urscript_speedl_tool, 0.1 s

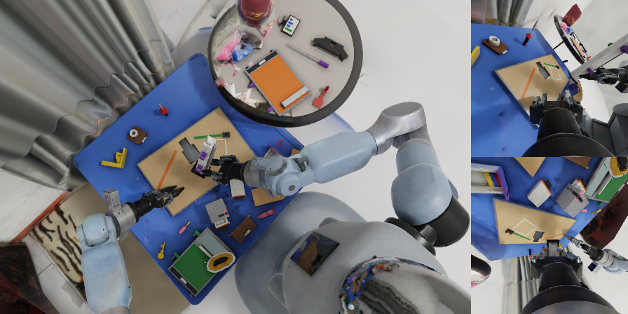R -94 1149 147, -76 63 17, -44 -30 -84, 30. L -185 1224 88, 66 61 44, 73 -66 -18, 39. Camera 1304, 0 99 15, 100 0 0

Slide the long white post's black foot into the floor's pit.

speedl(in_tool([-0.004, -0.066, 0.118, 0.72, -0.05, 0.08]), a=5) # right
rq_move(255) # right
speedl(in_tool([-0.008, -0.015, 0.015, -0.01, -0.04, -0.02]), a=5) # left
rq_move(159) # left
